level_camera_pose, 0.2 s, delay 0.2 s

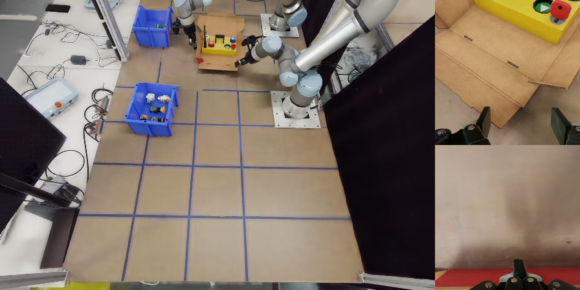R -109 974 1199, 20 98 -1, 5 0 100, 0. L 167 931 1018, -36 82 45, 84 8 54, 66. Camera 1020, 3 89 46, 100 -3 0
R473743550520598499505500600000 L542733504464582545584508554066

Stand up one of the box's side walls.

R475743549520598499505500600000 L541733502465581547586508550088
